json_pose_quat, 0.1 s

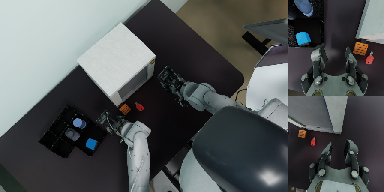R 405 -164 137, 74 8 -67, 10 -100 -1, 37. L 436 153 69, 54 16 -82, 19 -98 -6, 57. Camera 253 126 1334, 14 -13 -98, -70 -71 0
{"right": {"position": [0.405, -0.164, 0.137], "rotation": [0.024, -0.912, -0.044, -0.406], "gripper": 0.037}, "left": {"position": [0.436, 0.153, 0.069], "rotation": [0.057, -0.951, -0.084, -0.291], "gripper": 0.057}}

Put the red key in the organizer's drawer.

{"right": {"position": [0.407, -0.192, 0.156], "rotation": [0.020, -0.907, -0.049, -0.418]}, "left": {"position": [0.426, 0.115, 0.061], "rotation": [0.053, -0.946, -0.060, -0.313]}}
